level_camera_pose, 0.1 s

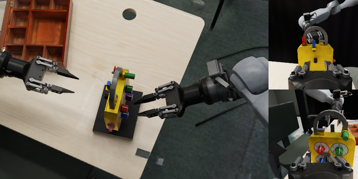R 11 862 308, -92 38 -12, -8 12 99, 33. L -163 849 371, 95 20 -23, -23 -2 -97, 40. Camera 1015, 0 92 39, 100 0 0
R503715327408538488492512599033 L459712343595520477477498403040

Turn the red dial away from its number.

R508719331407537491495512599033 L459712343595520477477498403041
